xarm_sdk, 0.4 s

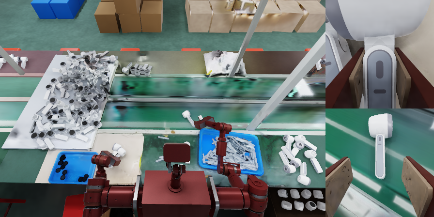R 627 -225 108, 59 35 -73, 50 -86 -1, 46. L 325 423 46, 35 -22 -91, -53 -85 0, 21. Camera -115 45 1363, 57 2 -82, 1 -100 -1
right.set_servo_cartesian([627.4, -225.1, 107.9, -179.3, -43.5, 29.7])
right.set_gripper_position(527)
left.set_servo_cartesian([324.8, 422.8, 46.4, -179.9, -24.1, -32.1])
left.set_gripper_position(243)

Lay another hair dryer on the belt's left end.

right.set_gripper_position(528)
left.set_servo_cartesian([375.8, 391.6, 107.1, -178.1, -24.4, -38.0])
left.set_gripper_position(0)
